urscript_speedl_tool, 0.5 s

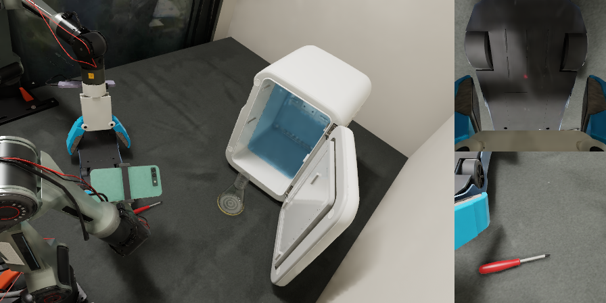R -141 736 516, -32 63 71, 92 1 40, 125. L -190 743 659, 11 98 -19, 92 -2 40, 143. Camera 786, 19 69 70, 96 -27 0

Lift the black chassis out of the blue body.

speedl(in_tool([0.001, -0.002, 0.001, 0.00, 0.00, 0.01]), a=5) # right
rq_move(46) # right
speedl(in_tool([0.006, 0.002, -0.001, 0.00, 0.00, 0.00]), a=5) # left
rq_move(15) # left
